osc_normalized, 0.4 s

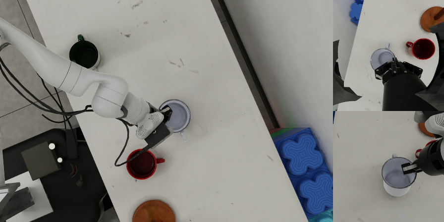R 530 -25 123, 30 -21 -93, -82 -55 -14, 8. Camera 545 -37 1493, 0 4 -100, 100 -10 0

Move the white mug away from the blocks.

[-0.166, 0.237, 0.000, 0.000, 0.000, -0.109, 1.00]
